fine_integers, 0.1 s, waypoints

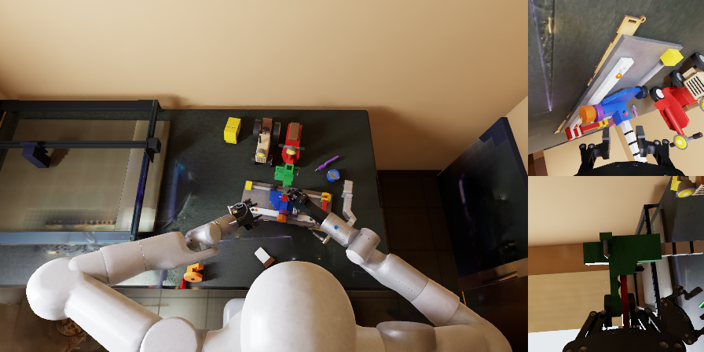R 418 -14 256, 63 77 -1, -1 -1 -100, 18. L 410 83 108, 51 -52 -69, 85 39 35, 32. Camera 36 52 1191, 42 0 -91, 0 -100 0
41752,-1380,25592,-15162,5445,-5303,1830,41036,8328,10832,13985,18663,-1462,3174

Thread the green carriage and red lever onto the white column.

41769,-1407,24834,-15070,5544,-5379,0,41042,8390,10806,14000,18659,-1450,3245
